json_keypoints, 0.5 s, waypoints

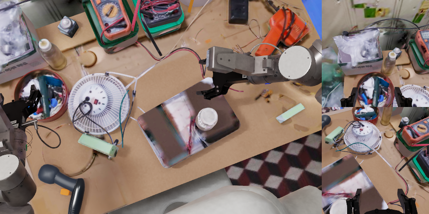R 328 -194 213, 38 58 -72, 87 -49 6, 70. L 462 227 250, 80 -13 -59, -16 -99 1, 70. Camera 139 5 1097, 18 -8 -98, -41 -91 0
{"right": {"points": [282.1, -263.5, 300.2, 288.4, -171.9, 210.7, 366.7, -216.5, 216.1]}, "left": {"points": [366.7, 242.5, 320.5, 455.4, 182.1, 250.4, 469.5, 271.2, 249.4]}}

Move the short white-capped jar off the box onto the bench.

{"right": {"points": [240.5, -247.8, 280.8, 194.9, -177.8, 183.7, 285.1, -177.3, 183.5]}}
